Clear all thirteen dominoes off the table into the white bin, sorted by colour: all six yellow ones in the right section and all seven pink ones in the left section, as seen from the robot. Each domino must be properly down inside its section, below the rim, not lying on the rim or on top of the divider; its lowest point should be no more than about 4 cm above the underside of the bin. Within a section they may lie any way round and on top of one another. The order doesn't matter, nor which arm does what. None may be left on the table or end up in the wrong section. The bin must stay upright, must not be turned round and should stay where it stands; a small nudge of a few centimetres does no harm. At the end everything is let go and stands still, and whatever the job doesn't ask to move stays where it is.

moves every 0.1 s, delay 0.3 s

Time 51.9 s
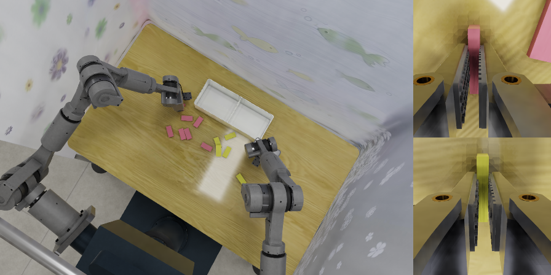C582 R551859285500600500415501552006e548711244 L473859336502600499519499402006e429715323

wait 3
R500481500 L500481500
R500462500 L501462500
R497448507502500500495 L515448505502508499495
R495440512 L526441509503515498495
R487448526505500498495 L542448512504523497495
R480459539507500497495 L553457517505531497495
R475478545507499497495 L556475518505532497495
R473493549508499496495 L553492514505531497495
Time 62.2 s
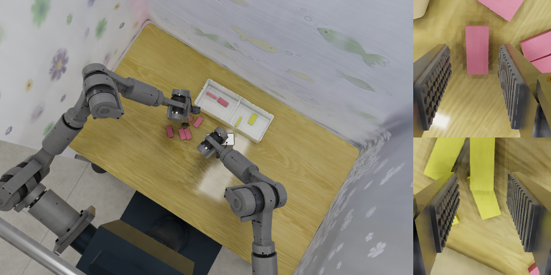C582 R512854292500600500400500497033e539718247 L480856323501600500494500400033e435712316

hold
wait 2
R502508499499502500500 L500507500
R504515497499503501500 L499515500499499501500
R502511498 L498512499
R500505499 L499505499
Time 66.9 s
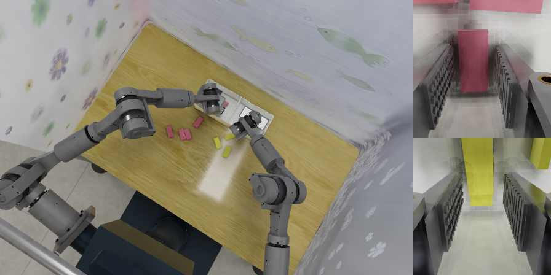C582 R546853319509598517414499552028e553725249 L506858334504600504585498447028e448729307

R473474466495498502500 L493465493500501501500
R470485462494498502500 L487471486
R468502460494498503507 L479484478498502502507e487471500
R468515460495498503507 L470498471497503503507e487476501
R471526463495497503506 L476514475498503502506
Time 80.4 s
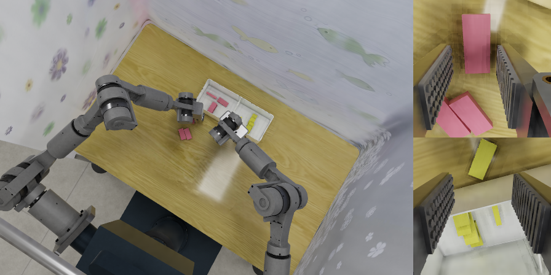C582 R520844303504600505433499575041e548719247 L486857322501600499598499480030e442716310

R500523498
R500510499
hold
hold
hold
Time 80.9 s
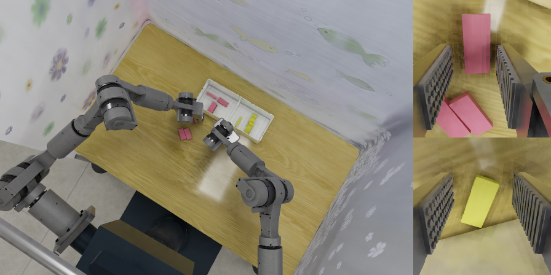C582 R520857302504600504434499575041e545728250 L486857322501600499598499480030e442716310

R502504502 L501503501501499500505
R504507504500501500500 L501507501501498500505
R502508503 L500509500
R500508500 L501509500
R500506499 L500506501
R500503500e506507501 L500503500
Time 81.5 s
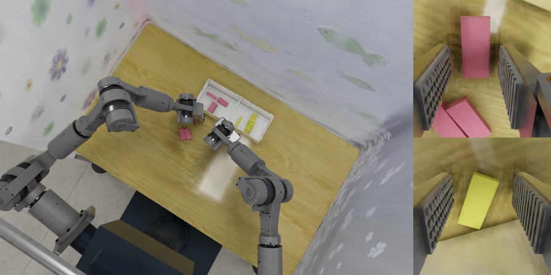C582 R521860303504600504435499576041e545730250 L486860322501600500598499481033e443717309

R500501500500500500488e508507501 L500502500500499500493
R499501500500500500488 L500501500500499500493
R500501500500500500485 L500500500500500500488
L500500500500500500494e496502506
R500500500500500500489 L500500500500500500491e496502506
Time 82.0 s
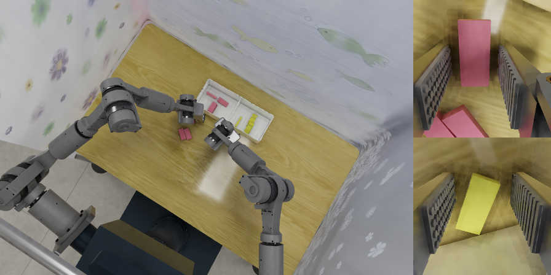C582 R521861304504600504435500576026e546733250 L486862323501600500598499482026e443719310

R500500500500500500491 L501500499500500500494
R500500500500500500494e506504500
Re505504500
hold
L500500500499500500506
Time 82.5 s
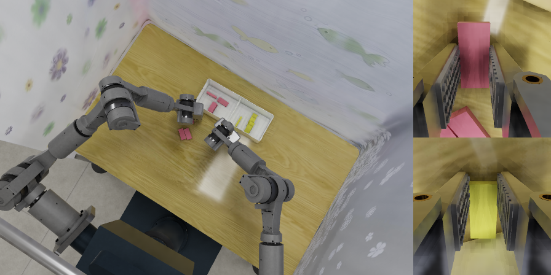C582 R521861304505600505434500576019e547733251 L485862323501600501598500482019e443719311

R500500500500500500506 L500500500
hold
hold
hold
hold
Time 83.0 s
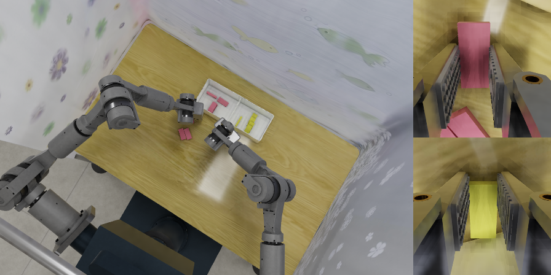C582 R521861304504600504435499576019e548734251 L486862323501600500598499482019e442719311

L500486500
L500472500
L501461500
L502454501
L506455503501503499500
L511457507501506499500
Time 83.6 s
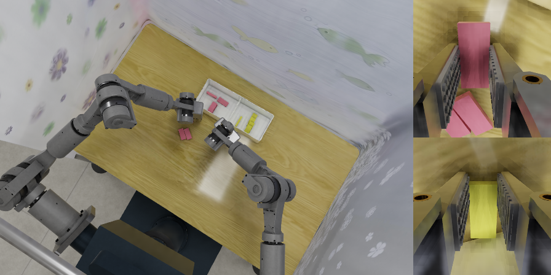C582 R521861304504600504435499576019e548734251 L485852322500600500598500482019e440714311

L523467517500513499500
L536475526499520499500
L535488524499519499500
L526498519500516499500
L517509511500509499500
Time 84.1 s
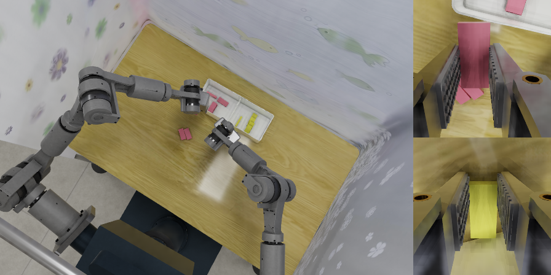C582 R521861304504600504435499576019e548734251 L494831330500600501593500462019e435707312

L505520503
L500531500
L499539500
L499544499
L499547499
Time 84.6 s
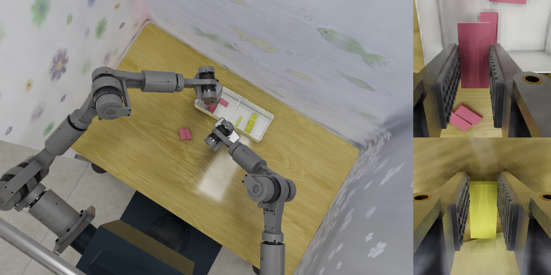C582 R521861304504600504435499576019e548734251 L503838335503600500586498449019e439721316

L498531499500500501514
L497515499500500501511
L500504500500500500509
L500501500
hold
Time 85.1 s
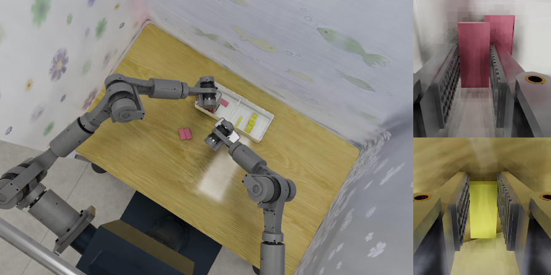C582 R521861304504600504435499576019e548733251 L502856335501600500586499449027e442732316

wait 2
R498492496 L500482501
R495484491 L500464501
R496470495 L501457500
R500459500 L501457500500501499500
R501453503 L492471492500507499500
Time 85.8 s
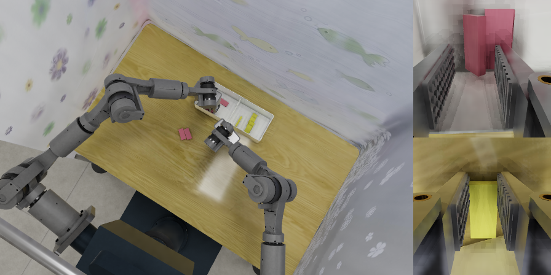C582 R520857300504600503435500576019e549728249 L502847335501600501586499448028e440727316

R501450504 L484483484500513500500
R506460511502496499500 L474496475500519500511
R513472518503492498500 L468508467500524500511
R520489525505488498500 L465517465500526500528
R525502531506485497500 L462525463500526501523
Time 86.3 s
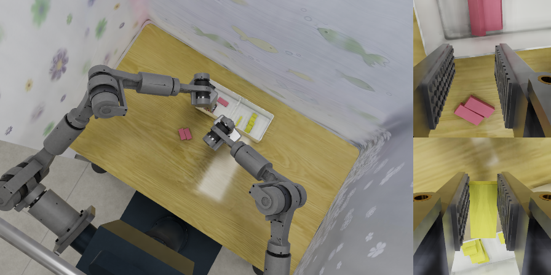C582 R520836303505600505432499574019e551718246 L495838328502600500575499433030e435714316

R524519529505487496500 L465528467500523501518
R523534526504488496500 L467531469500521501507
R515543516502492497500 L481527481500514500500e513505489
R507550505500496499500 L488525491500507501500
R502533501500498500514 L494518497
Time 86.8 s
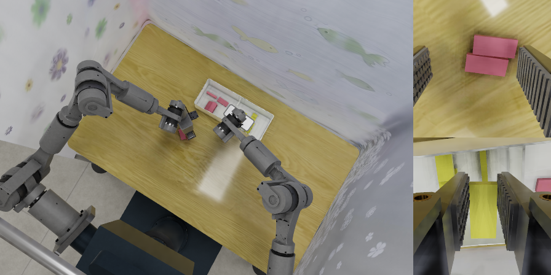C582 R534842319509598517416499554019e554722248 L476852308502600499535499407058e433709315

R499516497500500500511 L497510499
R500504500500500500509 L499505500
hold
hold
hold
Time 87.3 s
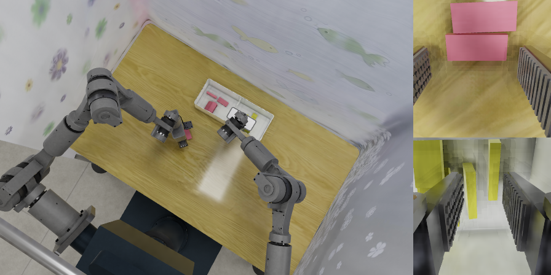C582 R535854320509598517414499551028e554732250 L474858307501600500531499405058e437711313

hold
L500506499
L500513498
L499510499
L499505500
L500502500500500500493
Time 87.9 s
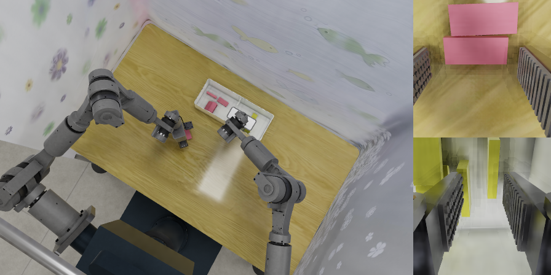C582 R535854320509598518414499552028e554732250 L474861306501600500531499405058e438713312

L500501500500500500493
L500501500500500500488
L500500500500500500494
L500500500500500500491
L500500500500500500494
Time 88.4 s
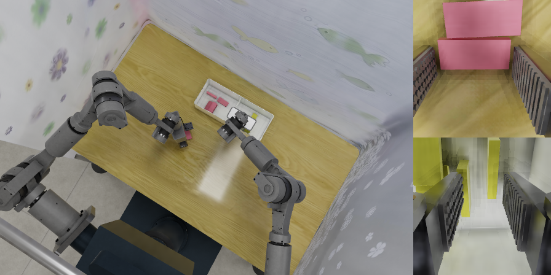C582 R535854320509598518414499552028e554732250 L474862306501600500531499405048e439714312

L500500500500500500495
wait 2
L500500500500500500506
R500496500 L502485501500499500500
R500491500 L504471503500498500500
R504488495499503499500 L517465513501492498500
R509485492498505499500 L528463520502487497500
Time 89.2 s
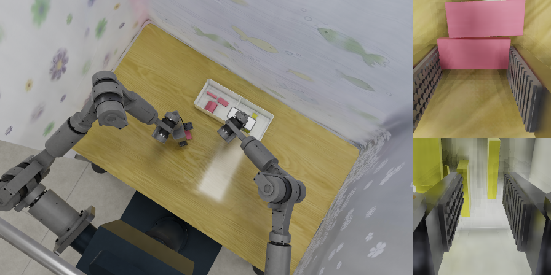C582 R535854320509598517414499552028e554731250 L473861306500600500531500405044e438712312

R514483488496508499500 L535466526503484496500
R519482483495511499500 L539469530503482495500
R520483482495512498500 L541477531503481495500
R521484482495512498500 L541484531503481495500
R520486482496512498500 L540497531502482495500
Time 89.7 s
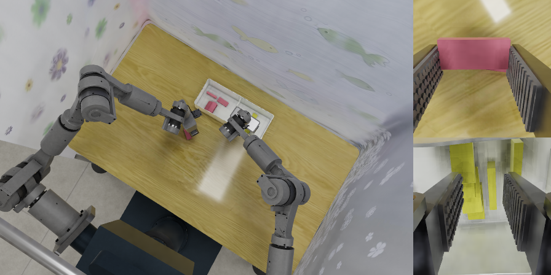C582 R541846314512599510421504562028e556726249 L488842317505600504553501415044e435707313

R522488481495512497500 L538508529502482496500
R521492481495511497500 L535519528502482496500
R521495482496512496500 L531530525501484495500
R519497483496511496500 L520534516501491497500
R516498485496509497500 L508536507500496499500
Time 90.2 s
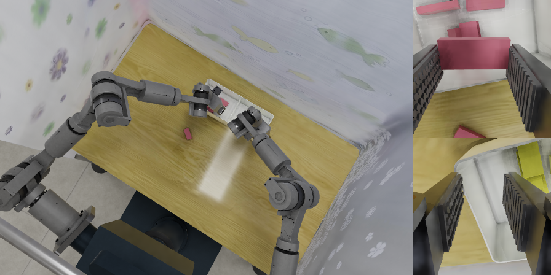C582 R552839303518598497438514577028e559721247 L510841335512599512580497440044e441716311

R511499491498506498500 L503524503500498500514
R506500496500503499500 L498514499500499501511
R502501498 L499505499500500500508
L500502500e498503504
hold
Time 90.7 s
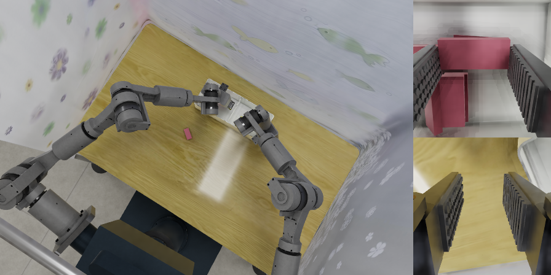C582 R559838296522597489451521584028e560720246 L515855339513598513586495449053e446732311

hold
hold
hold
L498482498499498500500
L496465496499497500500
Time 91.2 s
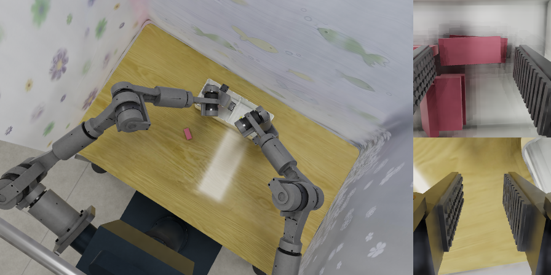C582 R559838296522597489451521584028e561720246 L514855339512598513586496449053e445727310

L487460487498489500500
L476459477496481500500
L467472470494476501492
L463486465494472501492
L460503464495472502485
L457517464494473504492
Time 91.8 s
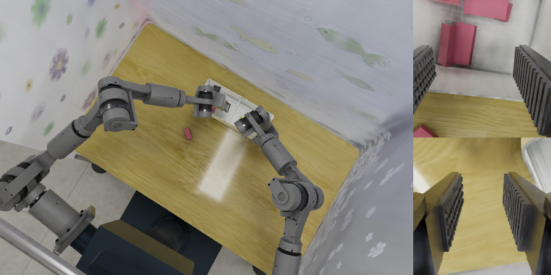C582 R559838296522597489451521584028e561720246 L505838329510599509597493475052e442713307

L463525467495475503495
L466532470497477503500
L476532481498485503500
L488530490499493502500e511519499
L495521496
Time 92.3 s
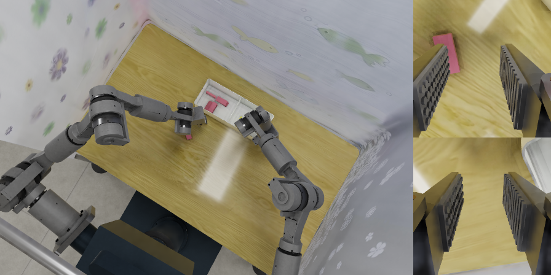C582 R559838296522597489451521584028e561720246 L484849309503600500596497528035e443704300

L498512498
L499505500
hold
hold
hold
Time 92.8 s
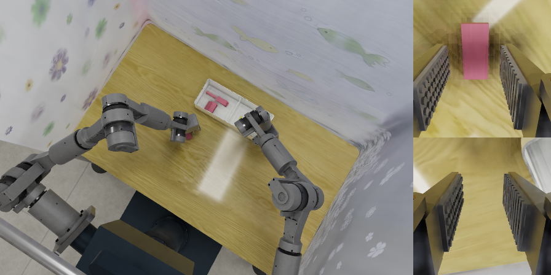C582 R559838296522597489451521584028e561720246 L482857307501600500594499534035e448710297

L500507499
L500514499
L498511500
L499505500
L500502500500500500491
L500501500500500500491e496502508
L500501500500500500488e496501509
